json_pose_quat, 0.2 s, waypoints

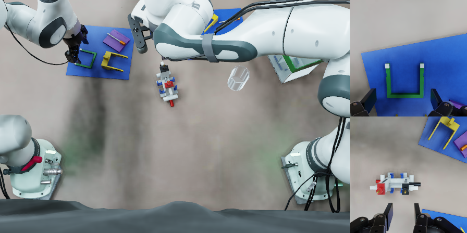R 333 39 249, 1 0 -100, 96 28 1, 37. L 431 385 61, 0 0 -100, 97 -25 0, 88. Camera -172 1 1146, 29 0 -96, 1 -100 1
{"right": {"position": [0.333, 0.039, 0.249], "rotation": [0.001, 0.601, 0.799, 0.003], "gripper": 0.037}, "left": {"position": [0.431, 0.385, 0.061], "rotation": [0.000, -0.791, -0.612, 0.000], "gripper": 0.088}}

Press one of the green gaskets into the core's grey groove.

{"right": {"position": [0.333, 0.039, 0.216], "rotation": [0.002, 0.602, 0.799, 0.001], "gripper": 0.038}}
